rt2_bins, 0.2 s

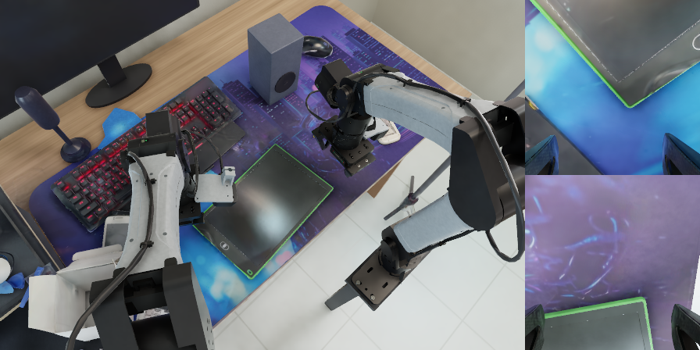R 232 -290 68, 1 -1 -100, -99 11 -1, 82. L 352 24 81, 5 -7 -100, -84 54 -8, 67. Camera 53 90 766, 33 -29 -90, -66 -75 0

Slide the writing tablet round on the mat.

0 127 134 124 128 128 114 42 128 128 121 130 130 121 83
